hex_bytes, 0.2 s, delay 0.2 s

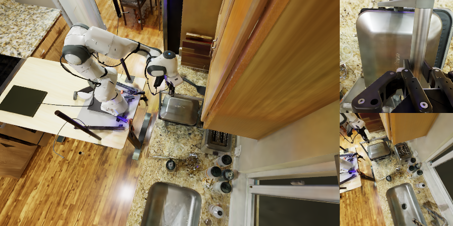R 21 1030 595, 7 99 -13, 20 12 97, 21. Camera 1355, 0 92 40, 100 0 0

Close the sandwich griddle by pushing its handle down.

80E92487C8707F67F6FFF
